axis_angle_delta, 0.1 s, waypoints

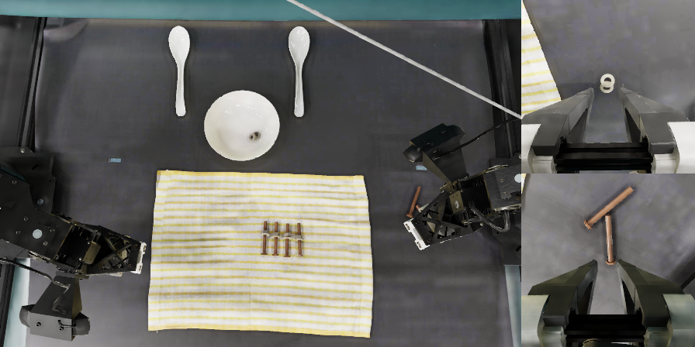R -26 -277 52, 0 0 -100, 48 -87 0, 18. L -89 261 35, -1 -1 -100, 13 99 -1, 24. Camera -162 6 797, 27 1 -96, 2 -100 -1

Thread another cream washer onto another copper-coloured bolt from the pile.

right position: 0.1 -0.1 -0.5; rotation: -0.82 0.12 -0.56 0.8; gripper: 1.8
left position: 0.0 0.0 0.0; rotation: 0.71 -0.09 0.70 0.5; gripper: 2.5
